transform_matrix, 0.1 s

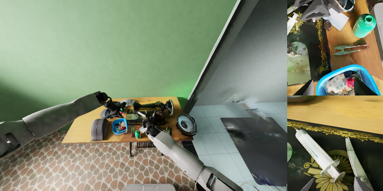R 621 36 27, 87 23 -43, 26 -97 1, 40. L 555 220 181, -8 -56 -82, -99 13 0, 44. Base. Camera 156 61 788, 71 0 -70, 0 -100 0
right matrix: 0.411 0.257 0.875 0.621 0.114 -0.966 0.230 0.036 0.904 0.006 -0.427 0.027; gripper: 0.040
left matrix: -0.109 -0.991 -0.076 0.555 -0.816 0.133 -0.563 0.220 0.568 0.001 -0.823 0.181; gripper: 0.044
base: 0.000 0.000 0.000

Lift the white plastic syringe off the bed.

right matrix: 0.411 0.257 0.875 0.626 0.115 -0.966 0.230 0.036 0.904 0.006 -0.427 0.025; gripper: 0.041
left matrix: -0.109 -0.991 -0.076 0.556 -0.816 0.133 -0.562 0.220 0.567 0.000 -0.824 0.181; gripper: 0.045
